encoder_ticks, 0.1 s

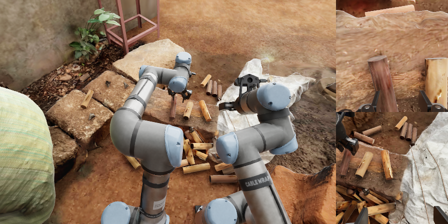R joints -73 -53 -112 -77 81 15, 373 -277 442, 50 -1 -87, 0 -100 1, 88. L joints -104 -118 -78 -75 90 5, 620 -79 190, -1 0 -100, -32 -95 0, 56. Camera -103 31 1100, 57 -4 -82, -3 -100 3
1223,1449,778,1171,2970,2216,88,868,711,1161,1190,3074,2101,56

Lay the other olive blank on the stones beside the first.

1223,1449,778,1171,2970,2216,88,801,718,1145,1200,3071,2040,56
